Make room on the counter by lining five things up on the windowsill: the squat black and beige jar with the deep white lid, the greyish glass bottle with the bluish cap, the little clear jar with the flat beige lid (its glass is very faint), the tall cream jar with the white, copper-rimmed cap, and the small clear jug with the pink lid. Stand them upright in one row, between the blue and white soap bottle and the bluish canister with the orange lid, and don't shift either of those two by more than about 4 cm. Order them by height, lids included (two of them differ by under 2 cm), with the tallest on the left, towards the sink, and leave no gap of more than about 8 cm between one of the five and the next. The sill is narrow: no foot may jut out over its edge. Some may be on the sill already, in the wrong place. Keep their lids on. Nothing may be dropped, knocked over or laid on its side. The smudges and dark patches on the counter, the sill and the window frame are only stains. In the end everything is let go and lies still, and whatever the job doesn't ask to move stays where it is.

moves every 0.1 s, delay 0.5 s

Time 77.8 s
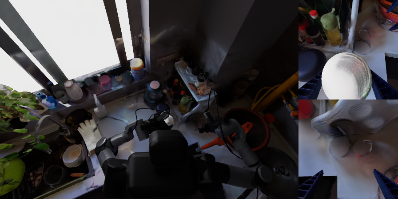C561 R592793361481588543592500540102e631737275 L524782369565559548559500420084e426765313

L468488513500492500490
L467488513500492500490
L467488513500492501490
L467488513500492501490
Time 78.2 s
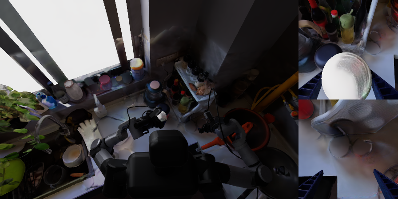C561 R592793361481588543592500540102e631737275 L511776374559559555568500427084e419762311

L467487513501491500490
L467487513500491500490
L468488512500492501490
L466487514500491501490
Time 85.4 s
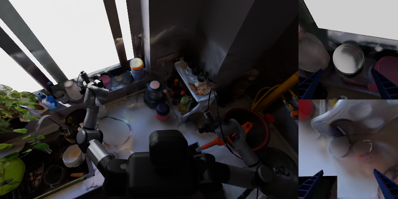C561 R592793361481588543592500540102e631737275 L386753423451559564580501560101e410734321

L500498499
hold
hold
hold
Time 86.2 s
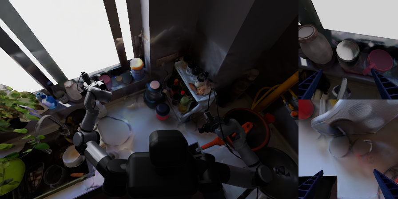C561 R592793361481588543592500540102e631737275 L391745417452559565581501559101e407733319

hold
hold
hold
hold
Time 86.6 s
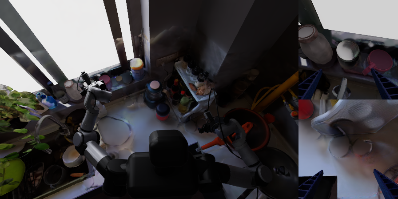C561 R592793361481588543592500540102e631737275 L391745417452559565581500559101e407733319

hold
hold
hold
hold
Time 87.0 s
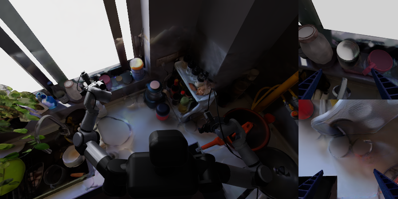C561 R592793361481588543592500540102e631737275 L391745416452559565581500559101e407733319

done
